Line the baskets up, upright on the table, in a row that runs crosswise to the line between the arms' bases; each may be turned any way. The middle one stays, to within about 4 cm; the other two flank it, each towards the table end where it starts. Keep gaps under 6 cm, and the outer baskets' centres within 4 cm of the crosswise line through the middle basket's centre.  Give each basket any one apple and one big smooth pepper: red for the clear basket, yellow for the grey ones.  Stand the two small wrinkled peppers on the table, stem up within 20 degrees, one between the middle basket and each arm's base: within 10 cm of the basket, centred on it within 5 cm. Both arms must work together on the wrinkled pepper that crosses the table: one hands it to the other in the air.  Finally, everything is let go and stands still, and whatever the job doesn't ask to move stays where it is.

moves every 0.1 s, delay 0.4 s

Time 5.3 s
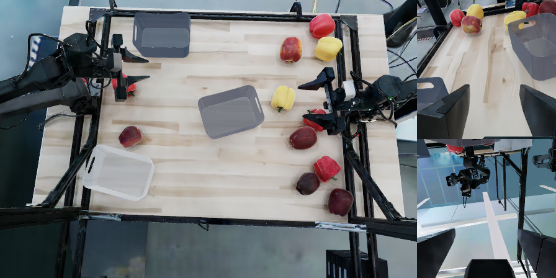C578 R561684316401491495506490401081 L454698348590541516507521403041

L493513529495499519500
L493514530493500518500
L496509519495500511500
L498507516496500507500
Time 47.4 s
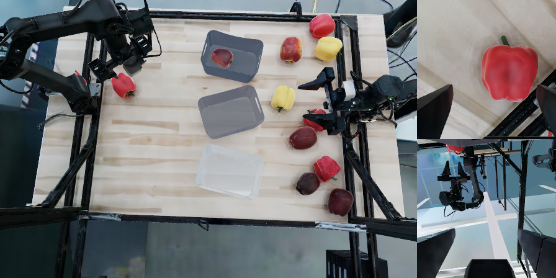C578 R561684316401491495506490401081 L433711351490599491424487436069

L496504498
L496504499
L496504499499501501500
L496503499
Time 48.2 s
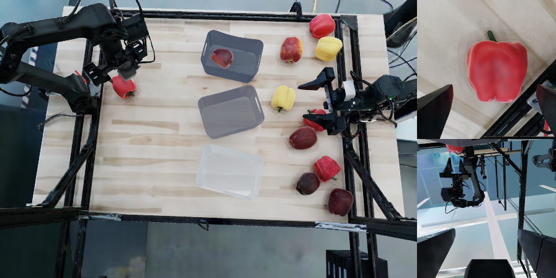C578 R561684316401491495506490401081 L429714350489599490423485438069

hold
L498512500500500500511
L497524500501499500511
L496528499501499500507
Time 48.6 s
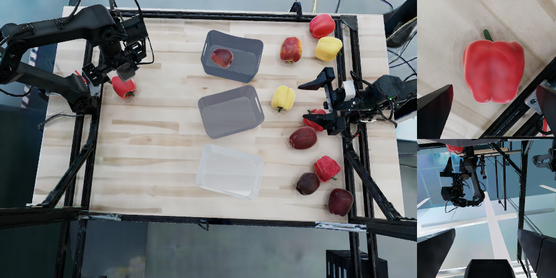C578 R561684316401491495506490401081 L428715349488599490423485438069

L497524499
L498519498
L499511499
L499509499
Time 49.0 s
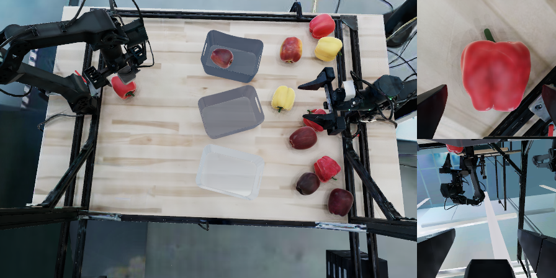C578 R561684316401491495506490401081 L427721349489599491423485438079

L499509499
L498510499
L499508499
L499507499
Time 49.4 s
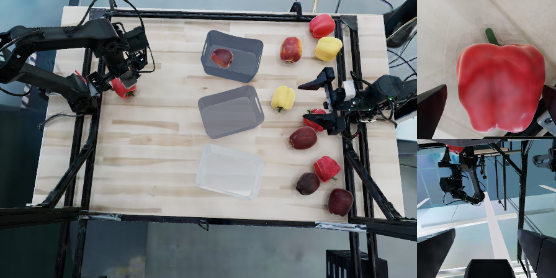C578 R561684316401491495506490401081 L426727349489599491423486438080

L499506499
L499505499
L499505499
L499505499
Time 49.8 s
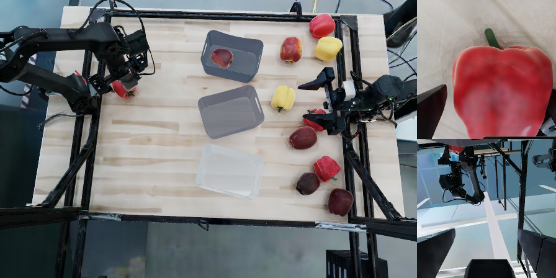C578 R561684316401491495506490401081 L426730349489599491423486438080

L499504499
hold
hold
hold
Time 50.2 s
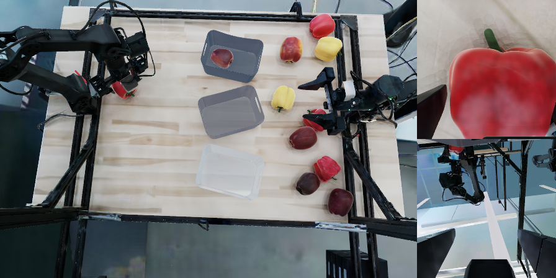C578 R561684316401491495506490401081 L426732349489599491423486438080

L499500500500500500460
L500500500500500500460
L500500500500500500460
L500500500500500500460
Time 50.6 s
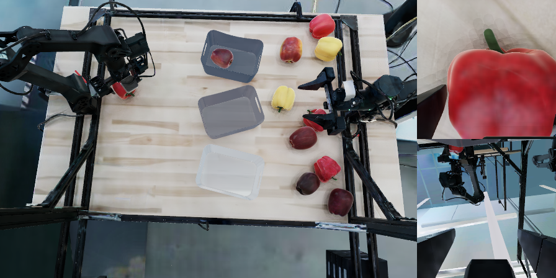C578 R561684316401491495506490401081 L425733348489599491423486438080

L500500500500500500460
L500500500500500500460
L501486499
L501472499
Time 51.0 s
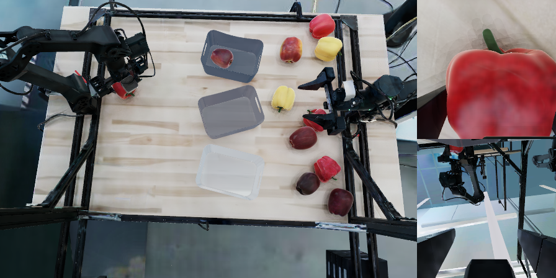C578 R561684316401491495506490401081 L425733348489599491423486438072

L507467494501499499490
L513470489501498499490
L520475484502496498490
L522480481503496498490
